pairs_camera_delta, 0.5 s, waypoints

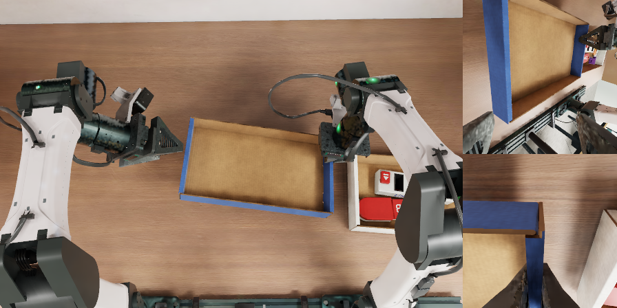R 222 10 853, -13 46 88, 99 13 7, 9. L -125 -6 713, 72 23 66, 70 -23 -68, 70. Camera 886, -1 -35 -94

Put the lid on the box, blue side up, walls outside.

R: position x=+38 y=-36 z=-8 rotation rx=+2.6 ry=-14.3 rz=-3.1 grip=-9 | L: position x=+76 y=-17 z=-34 rotation rx=-2.3 ry=+13.6 rz=-11.5 grip=+5
